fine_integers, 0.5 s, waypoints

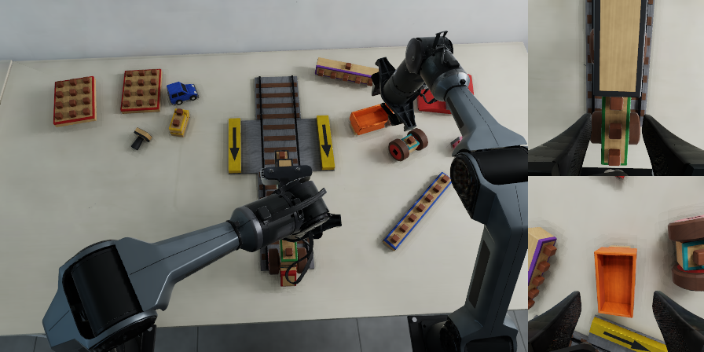R 495 -252 87, 20 5 -98, -94 -28 -21, 75. L 206 -17 119, 19 2 -98, 1 -100 -1, 55. Camera -25 34 827, 43 -1 -90, -3 -100 0
49463,-25246,8728,-23812,17834,-2013,7537,20623,-1735,11922,-31127,-172,-2917,5466

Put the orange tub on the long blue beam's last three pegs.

49786,-24585,7360,-23799,17751,-1900,7614,20633,-1728,11897,-31127,-187,-2926,5588
